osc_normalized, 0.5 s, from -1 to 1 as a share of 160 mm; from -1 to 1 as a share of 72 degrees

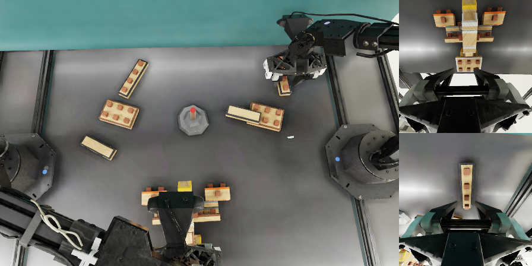R 238 -278 31, -1 0 -100, 5 -100 0, 51. L -204 30 143, 1 4 -100, 1 -100 -4, 55. Camera -120 -7 704, 29 -2 -96, -3 -100 1

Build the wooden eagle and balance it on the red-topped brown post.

[-0.003, -0.005, -0.074, 0.000, 0.000, 0.000, -0.68, 0.000, 0.000, 0.000, 0.000, 0.000, 0.000, -0.83]
